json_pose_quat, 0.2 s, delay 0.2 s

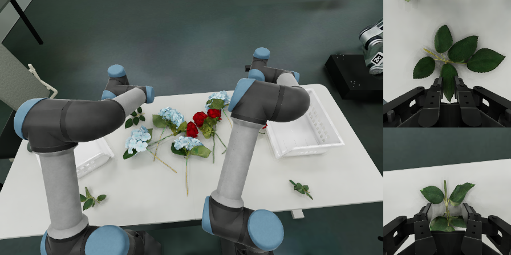R 757 -429 27, 0 0 -100, -10 -100 0, 47. L 698 271 35, 0 1 -100, -76 64 1, 15. Camera -99 -19 976, 57 -4 -82, -9 -100 -2
{"right": {"position": [0.757, -0.429, 0.027], "rotation": [0.000, -0.999, 0.049, 0.000], "gripper": 0.047}, "left": {"position": [0.698, 0.271, 0.035], "rotation": [0.001, -0.421, 0.907, 0.004], "gripper": 0.015}}

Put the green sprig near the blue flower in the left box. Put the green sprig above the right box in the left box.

{"right": {"gripper": 0.001}, "left": {"position": [0.698, 0.273, 0.047], "rotation": [0.002, -0.425, 0.905, 0.004], "gripper": 0.000}}
